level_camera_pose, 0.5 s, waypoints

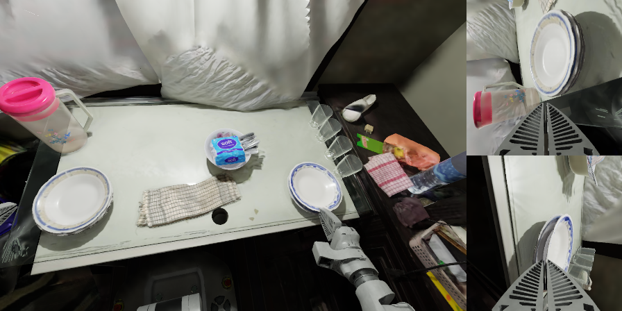R 416 668 182, 6 57 82, -6 -82 57, 3. L -527 627 149, 22 50 84, -12 87 -48, 3. Base. Camera 729, 12 86 50, 99 -14 0
R604667296506557582494418557003 L368657287522550584488587452003 B500500500

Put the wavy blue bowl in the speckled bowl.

R604668295506557582494418557000 L368657287522550584487587452003
